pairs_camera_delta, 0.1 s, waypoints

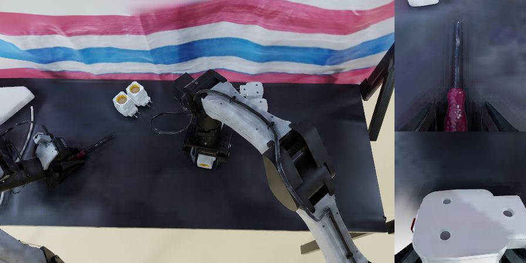R 22 73 892, -3 68 73, 98 18 -13, 61. L -311 66 919, 70 -22 68, 58 73 -36, 39. Camera 877, -2 -40 -92

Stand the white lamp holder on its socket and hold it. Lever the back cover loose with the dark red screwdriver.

R: position x=-2 y=+0 z=-1 rotation rx=+0.1 ry=-0.8 rz=-0.1 grip=-1 | L: position x=+1 y=-3 z=+0 rotation rx=+0.8 ry=+0.8 rz=+0.0 grip=-1
